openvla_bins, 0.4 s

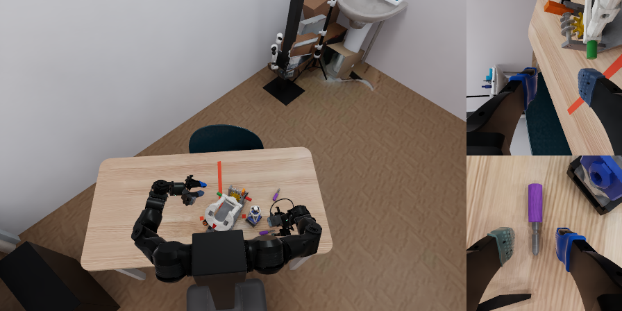R 182 345 1302, -56 52 65, -20 -84 50, 41. L -136 150 1241, 90 1 43, -28 78 56, 41. Camera 1334, -1 -51 -86

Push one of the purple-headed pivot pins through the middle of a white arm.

123 133 134 128 128 128 109 129 128 127 128 128 128 108
